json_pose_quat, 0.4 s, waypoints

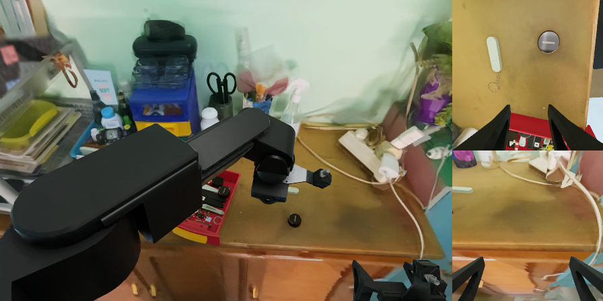R 437 -240 14, 92 -2 -39, -2 -100 0, 99. L 572 -22 77, 16 -6 -99, -96 20 -17, 43. Camera 240 63 550, 69 2 -72, 2 -100 -1
{"right": {"position": [0.437, -0.240, 0.014], "rotation": [0.005, 0.833, -0.009, 0.553], "gripper": 0.099}, "left": {"position": [0.572, -0.022, 0.077], "rotation": [0.044, -0.627, 0.774, -0.072], "gripper": 0.043}}

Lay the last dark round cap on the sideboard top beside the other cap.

{"left": {"position": [0.625, 0.083, 0.069], "rotation": [0.004, -0.629, 0.767, -0.126], "gripper": 0.044}}
